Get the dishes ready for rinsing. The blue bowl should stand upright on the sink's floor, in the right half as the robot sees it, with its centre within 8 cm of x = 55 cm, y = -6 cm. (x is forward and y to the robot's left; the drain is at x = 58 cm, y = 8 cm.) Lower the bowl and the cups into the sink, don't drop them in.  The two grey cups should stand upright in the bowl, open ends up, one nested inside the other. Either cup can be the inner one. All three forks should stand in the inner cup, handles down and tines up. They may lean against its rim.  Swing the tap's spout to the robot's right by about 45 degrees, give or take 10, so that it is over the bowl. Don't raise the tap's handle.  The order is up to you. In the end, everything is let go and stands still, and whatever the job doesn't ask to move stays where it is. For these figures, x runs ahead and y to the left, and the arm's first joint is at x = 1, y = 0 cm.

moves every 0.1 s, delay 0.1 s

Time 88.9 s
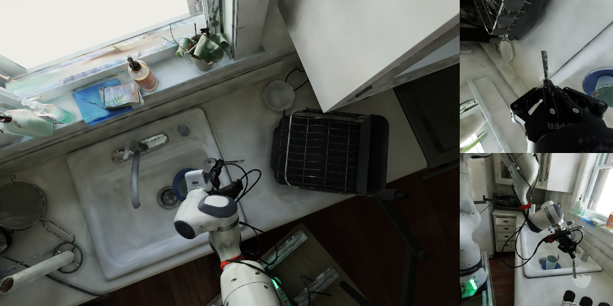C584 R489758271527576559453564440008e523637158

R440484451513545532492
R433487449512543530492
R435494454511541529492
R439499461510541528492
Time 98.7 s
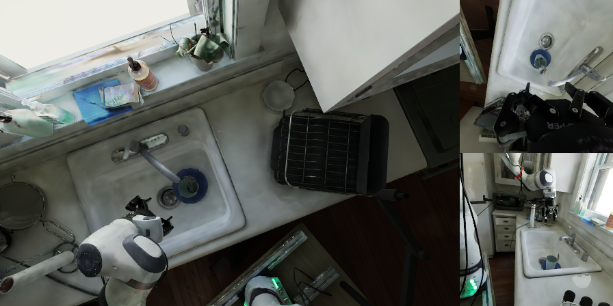C584 R443729232517597519424500565088e521635143

hold
hold
hold
hold
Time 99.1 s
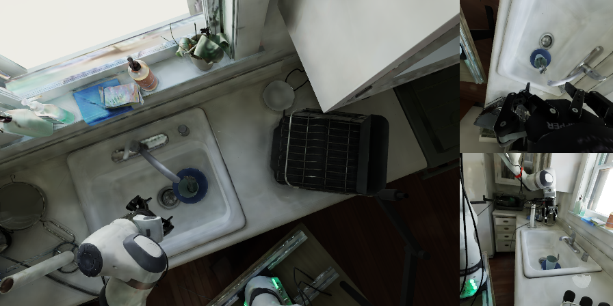C584 R443729232517597519424500565088e521634143

hold
hold
hold
hold
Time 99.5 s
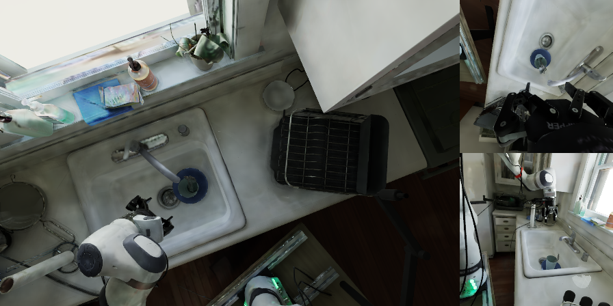C584 R443729232517597519424500565088e521635143

hold
hold
hold
hold
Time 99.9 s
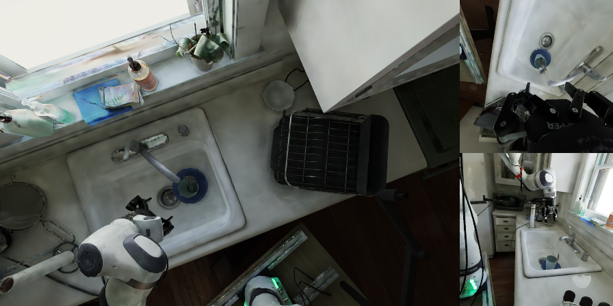C584 R443729232517597519424500565088e521635143

hold
hold
hold
hold
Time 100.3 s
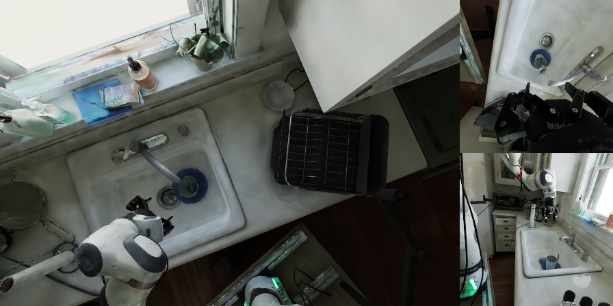C584 R443729232517597519424500565088e521635143

done
